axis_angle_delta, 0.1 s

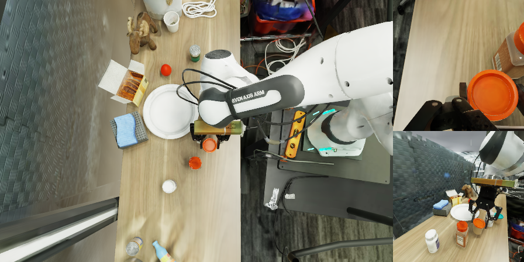R 453 153 86, -8 60 -80, 98 18 4, 50. Camera 473 254 932, 4 -17 -99, -98 -18 -1

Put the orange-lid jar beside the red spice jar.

position: 1.7 -1.1 -2.4; rotation: -0.08 0.77 -0.64 3.1; gripper: 1.0
